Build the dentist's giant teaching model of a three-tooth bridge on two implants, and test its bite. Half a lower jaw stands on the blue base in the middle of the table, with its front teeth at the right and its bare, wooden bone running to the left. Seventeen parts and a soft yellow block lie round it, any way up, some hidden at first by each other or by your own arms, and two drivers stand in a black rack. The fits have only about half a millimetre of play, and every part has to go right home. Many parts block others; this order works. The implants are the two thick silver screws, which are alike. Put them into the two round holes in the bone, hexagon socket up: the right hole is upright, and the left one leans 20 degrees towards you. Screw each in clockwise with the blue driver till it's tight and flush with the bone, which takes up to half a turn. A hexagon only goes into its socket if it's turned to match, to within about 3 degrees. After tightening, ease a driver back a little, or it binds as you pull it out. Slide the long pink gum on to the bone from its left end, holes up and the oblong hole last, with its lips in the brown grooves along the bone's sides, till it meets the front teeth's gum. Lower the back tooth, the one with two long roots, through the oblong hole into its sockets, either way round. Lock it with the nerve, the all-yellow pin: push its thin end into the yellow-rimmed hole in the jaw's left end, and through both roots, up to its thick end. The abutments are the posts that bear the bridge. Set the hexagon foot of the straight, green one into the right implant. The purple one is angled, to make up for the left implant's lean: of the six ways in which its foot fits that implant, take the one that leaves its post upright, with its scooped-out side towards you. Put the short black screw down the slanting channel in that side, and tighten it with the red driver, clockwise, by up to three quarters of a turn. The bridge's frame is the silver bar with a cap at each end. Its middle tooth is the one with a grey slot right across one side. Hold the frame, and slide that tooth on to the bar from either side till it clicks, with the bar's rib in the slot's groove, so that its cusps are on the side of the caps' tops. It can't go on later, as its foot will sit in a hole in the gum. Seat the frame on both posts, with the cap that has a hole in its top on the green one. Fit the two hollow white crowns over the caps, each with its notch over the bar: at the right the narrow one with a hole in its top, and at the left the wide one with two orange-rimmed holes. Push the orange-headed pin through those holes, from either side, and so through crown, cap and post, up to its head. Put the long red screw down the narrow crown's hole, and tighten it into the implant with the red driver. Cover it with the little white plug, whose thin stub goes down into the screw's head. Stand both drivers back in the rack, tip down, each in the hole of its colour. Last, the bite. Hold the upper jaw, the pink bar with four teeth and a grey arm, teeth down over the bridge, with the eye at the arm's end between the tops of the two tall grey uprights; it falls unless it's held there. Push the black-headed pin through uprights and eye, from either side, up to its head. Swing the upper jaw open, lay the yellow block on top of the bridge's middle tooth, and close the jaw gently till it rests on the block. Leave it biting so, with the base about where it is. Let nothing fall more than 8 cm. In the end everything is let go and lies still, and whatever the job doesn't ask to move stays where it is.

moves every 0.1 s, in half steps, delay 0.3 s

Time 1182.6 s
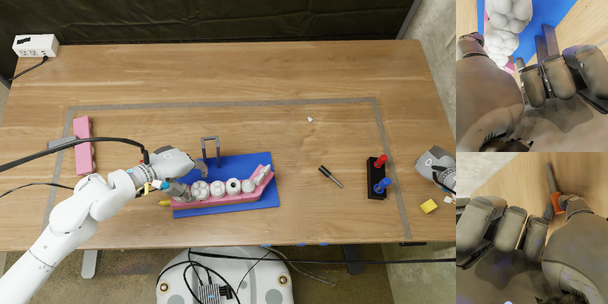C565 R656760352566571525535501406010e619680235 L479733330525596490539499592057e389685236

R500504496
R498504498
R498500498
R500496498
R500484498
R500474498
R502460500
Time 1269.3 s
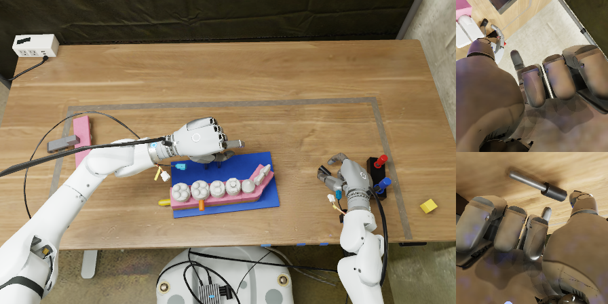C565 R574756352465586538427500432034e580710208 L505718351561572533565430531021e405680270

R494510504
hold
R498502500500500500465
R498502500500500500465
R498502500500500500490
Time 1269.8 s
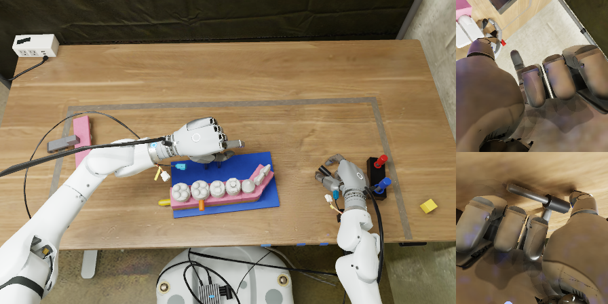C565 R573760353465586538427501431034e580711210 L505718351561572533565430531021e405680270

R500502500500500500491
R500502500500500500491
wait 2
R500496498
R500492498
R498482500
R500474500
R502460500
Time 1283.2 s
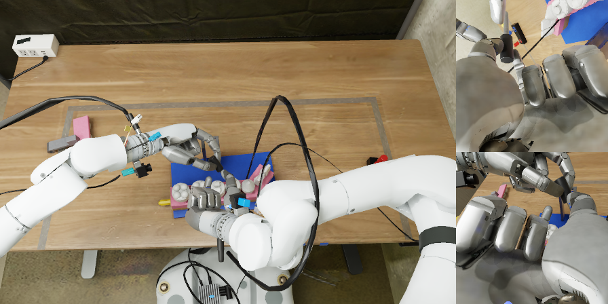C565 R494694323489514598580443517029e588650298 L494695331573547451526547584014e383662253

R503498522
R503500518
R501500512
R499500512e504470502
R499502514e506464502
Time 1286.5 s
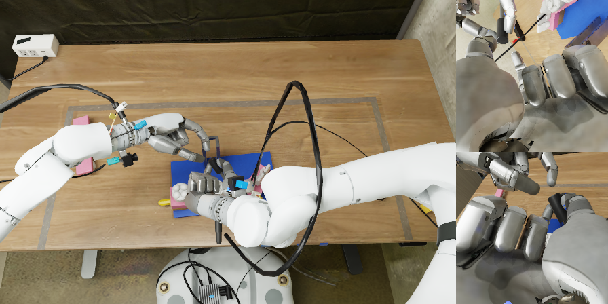C565 R493696330490515598581443517014e591638298 L485692336572548450526548584028e382659253

L410532543513500553500
L397538551513500557500e507482524
L391540554511500557507e509488526
Re498484500 L395542552509500553507
Re498484500 L393548550509498553500
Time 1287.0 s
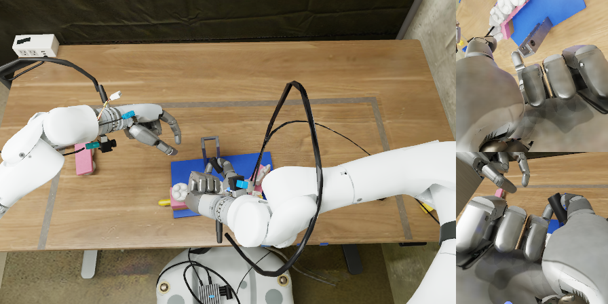C565 R494695331490515598580443517014e591637298 L469699343550574456510545589028e381654256

L393552548509498553500
L395556544507498552500
L394560542507498552500
L396564540509496553500
L396570536509496553500
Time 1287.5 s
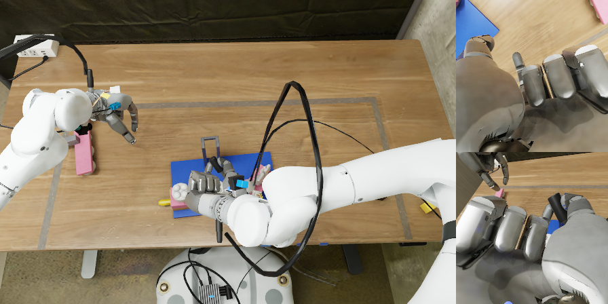C565 R494695331490514598580443516014e591635298 L439711357506594466487534593034e384651262

L402576529507496550500
L403580525507496552500
L419576516510496547500
L436576507508498538500
L456568494501500522500
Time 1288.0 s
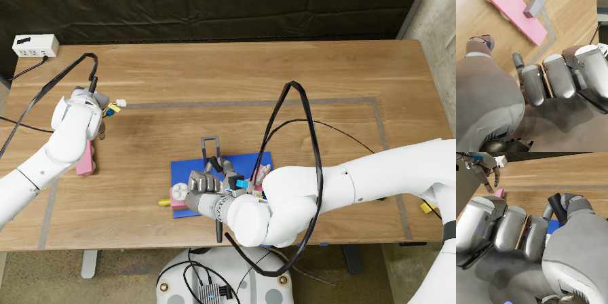C565 R494695331490514598580443516014e591635298 L408727370457587477470510595034e389656268

L471562484498498506500
Re498490500 L482532491
Re498490500 L492514494
hold
hold
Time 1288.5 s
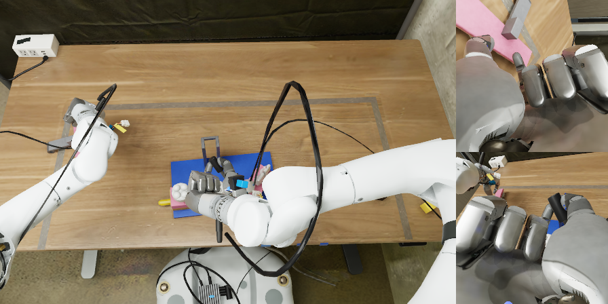C565 R494695331490514598581443517014e591635298 L395742372439577480468498595034e393663270

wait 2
L484502505500508498500
L467502510500514494500
L449504509500512494500
L445506511500512494500
L460518504500506496500
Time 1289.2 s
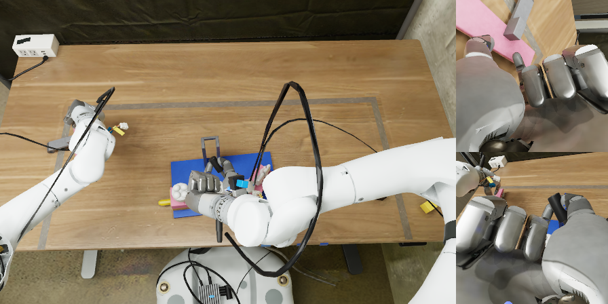C565 R494695331490514598580443516014e591633298 L395743372439577482471499596034e392663269

L468526496
L484526495
L488522495
L494512498
L498506498
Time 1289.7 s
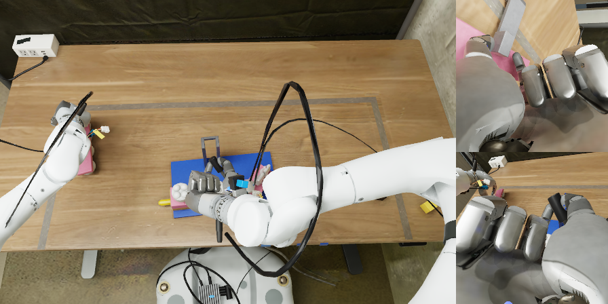C565 R494695331490514598581443516014e591633298 L385747374441580487478499598034e389662265

L502502498500500500464
L502502498500500500464
L500502498500500500488
L500502498500500500488
L500502498498500500488
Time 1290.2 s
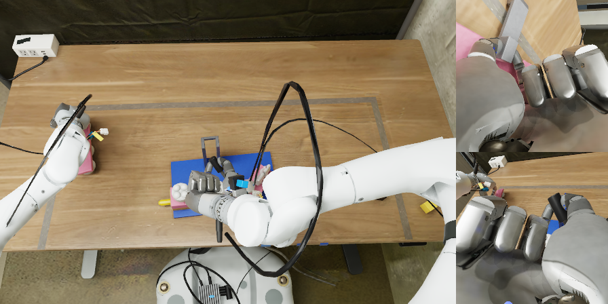C565 R494695331490514598581443516014e591633298 L383749374441580487478499597015e389663265

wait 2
L502498498
L502494498
L500482498
L500472500
L498456504
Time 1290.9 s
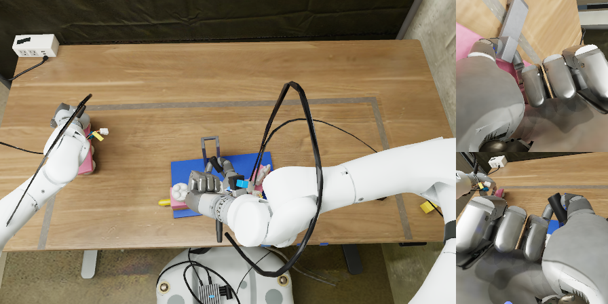C565 R494695331490514598581443516014e591633298 L383749373441580487478500597015e389662265

L498444508
L497458510
L499476510
L500490506
L500492504
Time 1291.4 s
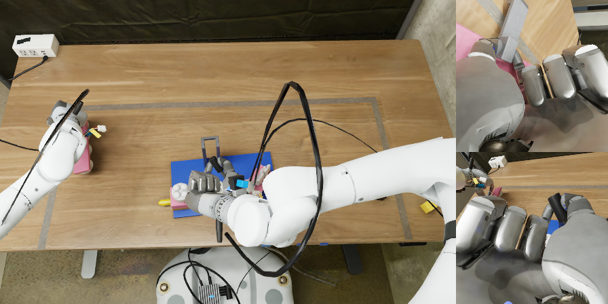C565 R494695331490514598580443516014e591633298 L383743372441580485478501597015e387660264

L500492506
L500492506
L500490504
L498490504
L498492506
L498492506
L498492506
L500492506
L500492506
L500492506
L500492506
L500492506
L500492504
L500496502
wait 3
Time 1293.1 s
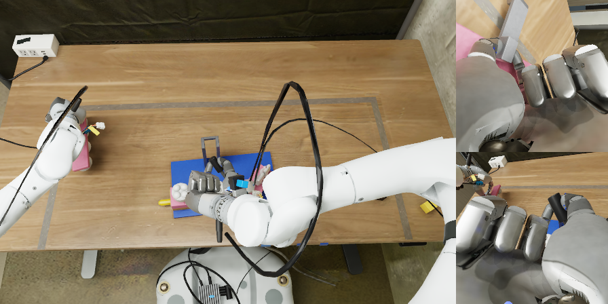C565 R494695331490514598581443516014e592633298 L383741373442580486478501597015e386659263

R518482493 L520488503502514498490
R537464488 L542478508502526494490
R559444485 L566464508502534492490
R571432486 L580452506504540492490
R591424487 L600442497505544490490
R605420490 L609436490505546490490
R616428496500508502490 L613432484504546492490
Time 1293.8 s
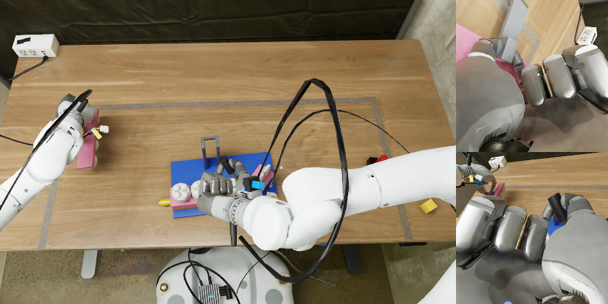C565 R502689327489516598580443518014e600629291 L394737374443582499497500600015e384655260

R622434507498514504490 L611430480506544492490
R601454515485530509490 L612432474506542492490
R581472518473544515490 L610434470506542494490
R561488523469548516490 L612436464506542494490
R557498525471550514490 L612436462506542494490
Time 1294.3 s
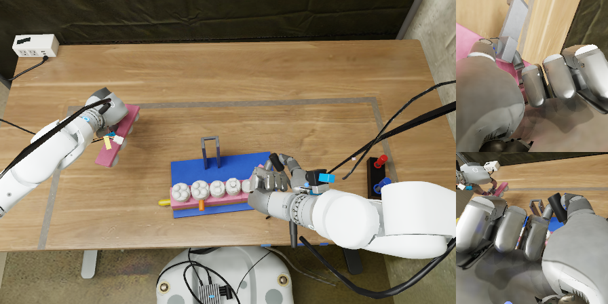C565 R528674324495521598582445516014e622623266 L422722371454586523537495593015e380649256

R547512527471550514490 L611440456506542496490
R541520528473552513490 L611442454506542498490e504500506
R534532530473552511490 L611446448506544498490e505504510
R528538530473552511490 L613450442506546496490
R520546531476554509490 L612464432506550500490
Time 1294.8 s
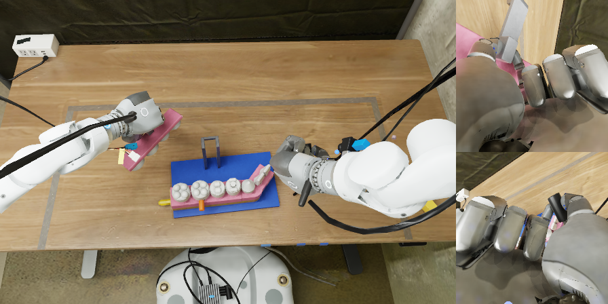C565 R542673328527545585590457494014e623622263 L448709362469586540565489575015e379644254

R514552533478554507490 L610470430506554502490
R506562532478554507490 L594488431506554502490
R500568534478554507490 L578504434508554504490
R492574534480554505490 L549528449504540506490
R486578535480554503490 L530540464500530504490
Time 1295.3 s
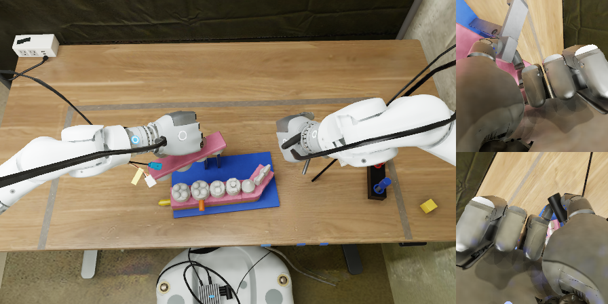C565 R548683338558565549581461456014e617623273 L478698344491583555592486535015e381645259

R474584537480554503490 L511546485500514504490e510530509
R468590538480556503490 L504548494e508532502
R458596538480556501490 L502530498
R452600539482556501490e406518567 L502512496
R444598537484552501490e399518561 L502502498
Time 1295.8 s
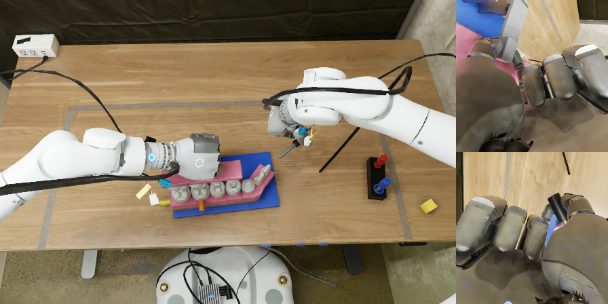C565 R544700348568573505552456427014e606627287 L487705336503581559599490508015e384648264

R448590539486548499490
R446572531490536499490
R445560517490526499490
R448532503494512502490e435506517
R454512496e455488510
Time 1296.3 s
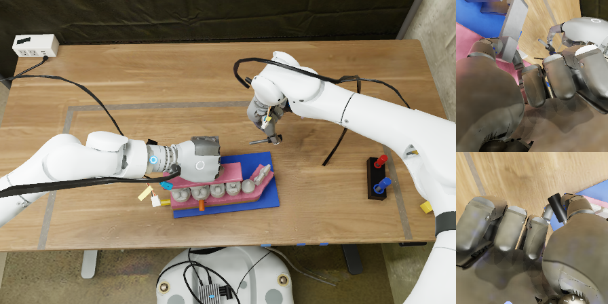C565 R533720359560573466518447417014e585633301 L487707336503581559599490509015e384650264

R478498499
R494496504
hold
hold
hold
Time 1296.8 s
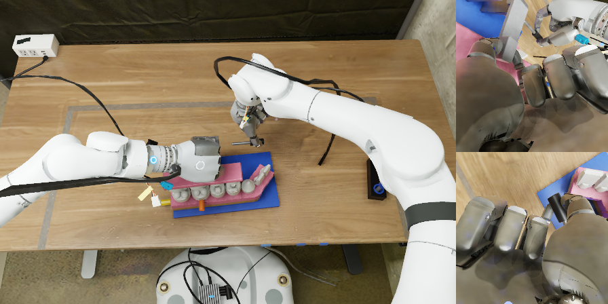C565 R522728360556571457509444418014e571635305 L487707336503581558599490509015e384650264

hold
L500506500498500496490
L502512500498500494490
L498514502498498496490
L496510500
L496504500
hold
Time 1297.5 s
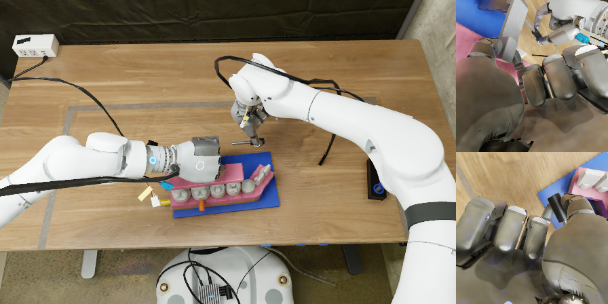C565 R522728360556571457509444418014e571635305 L487708336506581558599487508015e384651264

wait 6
L500504502
L500508502502500502490
L502508502
L504506498
L502504498
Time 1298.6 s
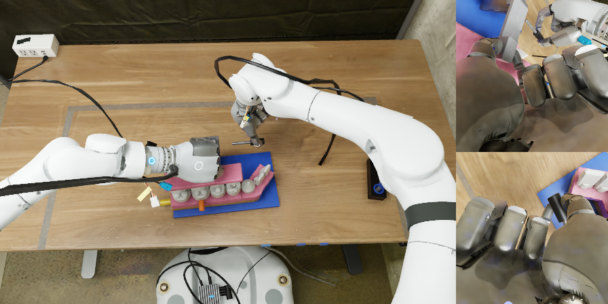C565 R522728360555571457509443418014e571635305 L487709336506582557599487509015e384651263

L498502498
L496500498
L496502498
L500504500500498502490
L502506500500498506490
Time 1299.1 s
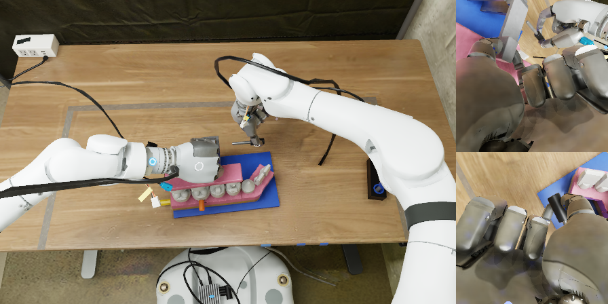C565 R522728360555571457509443418014e571635305 L487710336505581558599487509015e384651263

L502508500500500508490
L502510500500500508490
L504512502498498508490
L504514504498498508490
L504514504500500508490
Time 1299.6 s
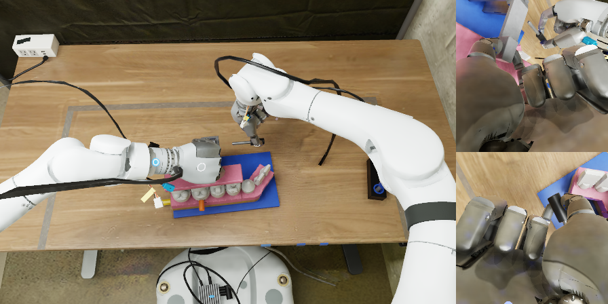C565 R522728360555571457509443418014e571635305 L487711336503581558599490510015e385652264

L504514502500500508490
L502510502
L500510502
L500512504
L500510502
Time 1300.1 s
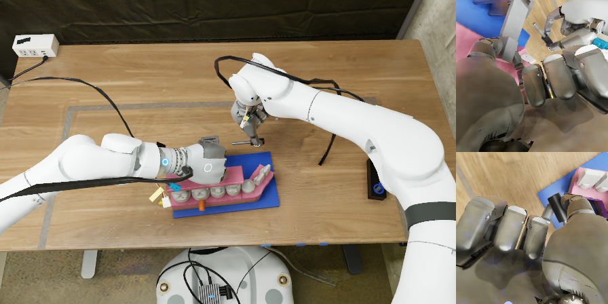C565 R522728360555571457509443418014e571635305 L488715337497582557599497511015e387653268

L500508500
L500508500
L500508500
L500506500
hold
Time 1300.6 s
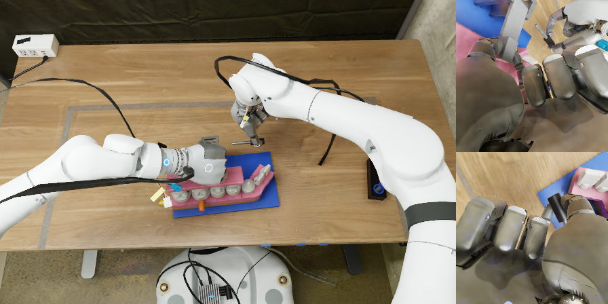C565 R522728360555571457509443418014e571635305 L488716337496582557599497511015e388653268

hold
hold
hold
L500502498
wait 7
L502500500500498502490
L502498500
hold
hold
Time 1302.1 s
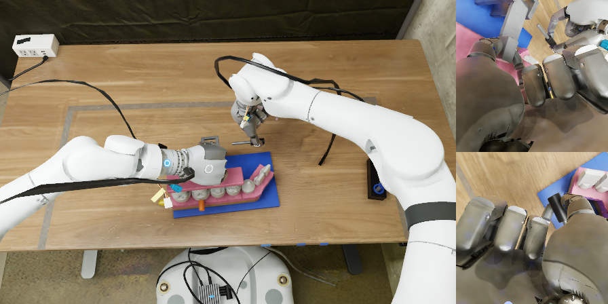C565 R522728360555571457509443418014e571635305 L488717337496582557599497511015e388654268

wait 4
R494500500
R488500497
R484500497
R484500497e482484503
R484500495500498500490e480480503
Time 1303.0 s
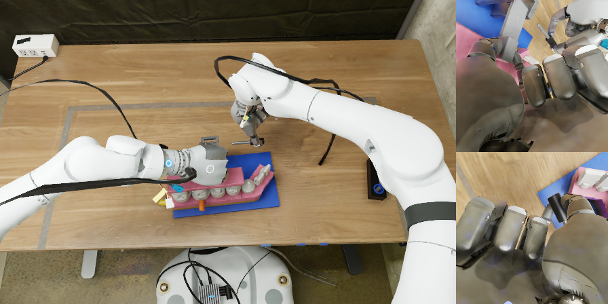C565 R522728360555571457509444418014e571635305 L488717337495582557599498512015e388654268

R490496501
R488496501
R484500497500498500490
R486500497
R486500497e480486501
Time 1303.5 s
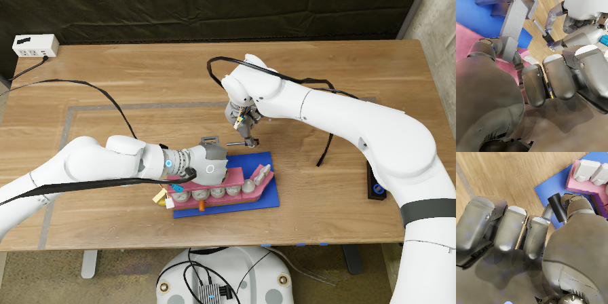C565 R518728360556571458510444418014e568632305 L488717337495582557599498512015e388654268

R484500495e478484501
R490498501500496498490
R496498502
hold
hold
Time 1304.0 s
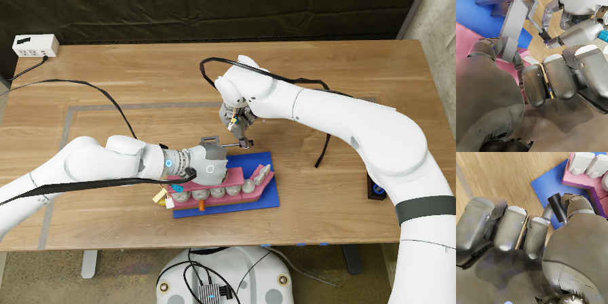C565 R514728359556571458511443418014e564631306 L488717337495582557599498512015e388654268

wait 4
R498502500
R494502500
R494502500
R494502498
R494500498
R492500498e486488499
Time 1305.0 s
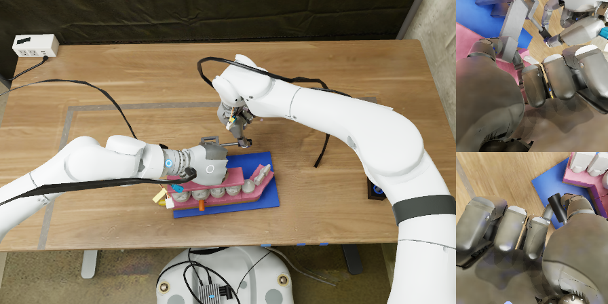C565 R514728359557571459512443418014e563631306 L488717337495582557599498512015e388654268

R490500499e484486499
R500500500
R500500500
hold
hold
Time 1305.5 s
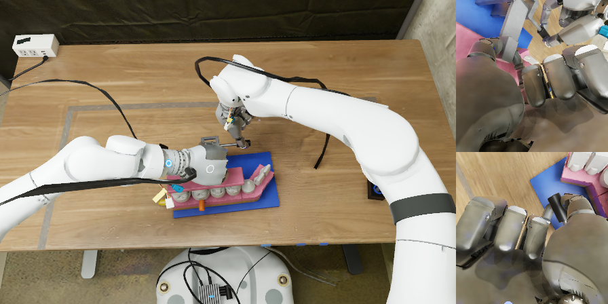C565 R513728359557571458511443419014e561629306 L488717337495582557599498512015e388654268

hold
R502500500
R506500500
R506500500
hold
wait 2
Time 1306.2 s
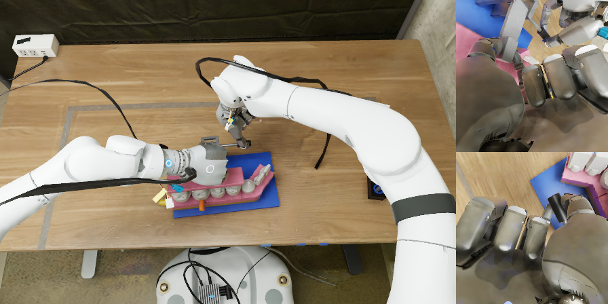C565 R513728359557571458511443419014e562629306 L488717337495582557599498512015e388654268

hold
L498500500500500496490
hold
hold
hold
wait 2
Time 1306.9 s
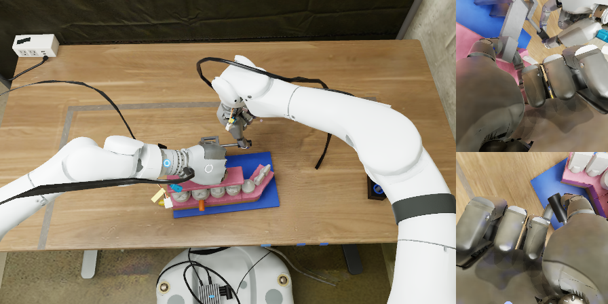C565 R513728359557571458512443419014e562629306 L488717337496582557599496512015e388654268

hold
R502500502498500502490
R504502504498500506490
R504502504
hold
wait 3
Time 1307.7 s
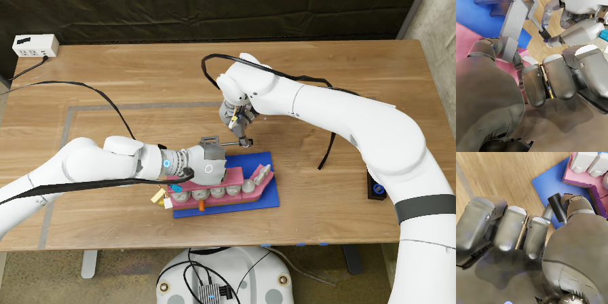C565 R514728360555572458513443419014e563629306 L488717337497582557599496512015e388654268

hold
hold
hold
R500500498
R500500498500498500490
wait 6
R498498500
R496498500
R494500500
R492500500
R492500500
R492500500
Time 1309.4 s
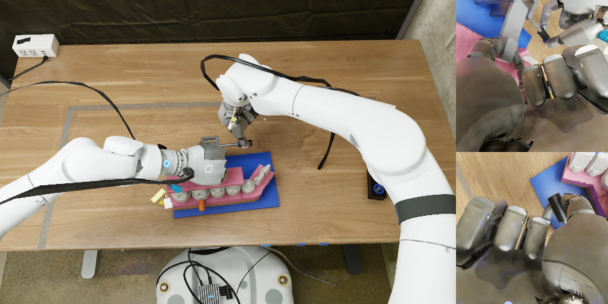C565 R514728359555572458514443419014e563629306 L488717337497582557599496512015e388654268

R492500498
R490500497
R488500497
R488500497e488490499
R490500497e490488499
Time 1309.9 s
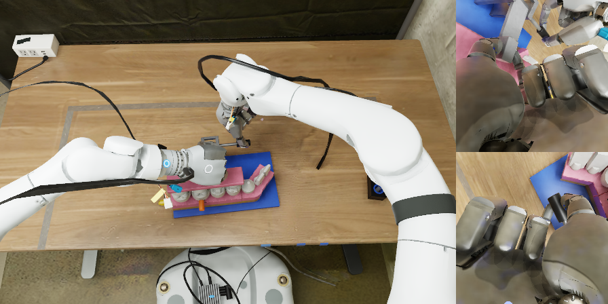C565 R512728359556572458514443419014e562629306 L488717337497582557599496512015e388654268

R496498500
R494498500
R492500500
R490500497
R500500500
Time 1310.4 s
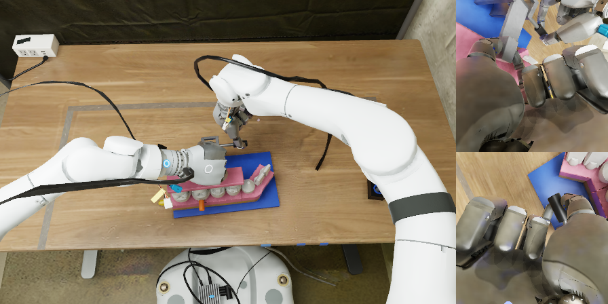C565 R510728359555572458514443419014e560628306 L488717337497582557599496512015e388654268

R500500500
hold
hold
hold
R502500500
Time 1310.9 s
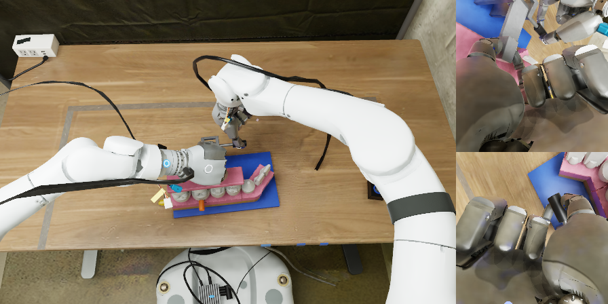C565 R510728359555572458514443419014e560628306 L488717337497582557599496512015e388654268

R506500500
R506500500
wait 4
L500502500500500502490
hold
hold
hold
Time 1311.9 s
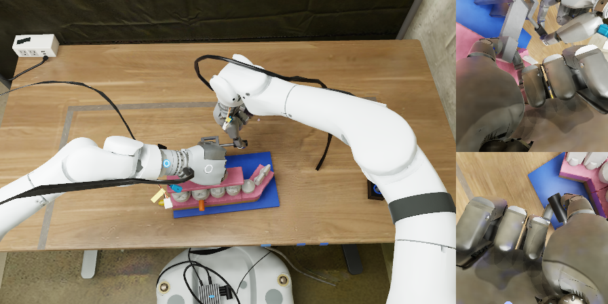C565 R511728359555572458514443419014e560628306 L488717337496582557599496512015e388654268

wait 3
R496500500
R494500500
R492500500
R490500497
R500500500
hold
hold
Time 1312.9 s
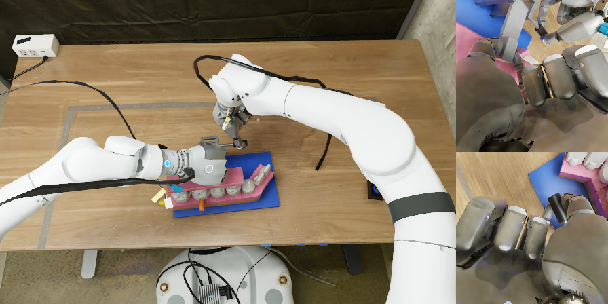C565 R510728359556572458514443419014e560628306 L488717337496582557599497512015e388654268

hold
hold
R502500500
R504500500
R504500500
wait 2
